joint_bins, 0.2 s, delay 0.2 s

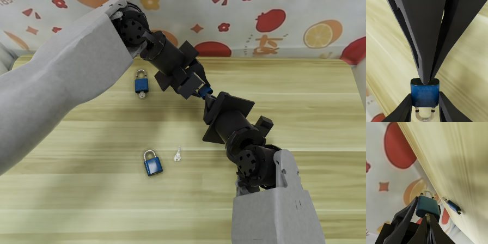R joints 16 2 4 107 -118 -3 -32, 535 -102 81, 84 34 -42, -54 39 -75, 4. L joints 32 17 -47 -75 -28 -29 68, 568 -84 72, -12 -65 -75, -54 68 -50, 29. Camera 242 -56 561, 44 2 -90, 3 -100 -1

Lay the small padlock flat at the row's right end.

128 128 129 128 129 129 128 54 128 128 128 128 128 128 128 0
